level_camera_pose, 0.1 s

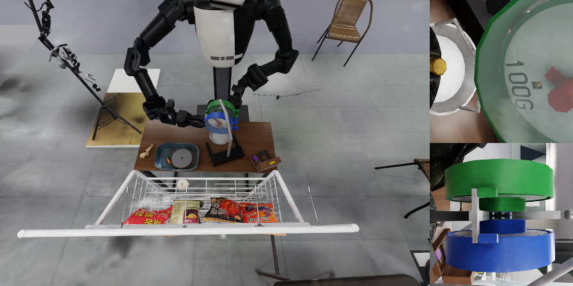R -48 779 527, 99 5 -16, -16 -1 -99, 11. L 61 844 565, -40 50 -77, -88 1 47, 18. Camera 953, 0 89 46, 100 0 0
R488695382599505484484499401011 L515711391460550423412501547018

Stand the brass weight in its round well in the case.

R488695382599505484484499401000 L524709397470550419406500534000
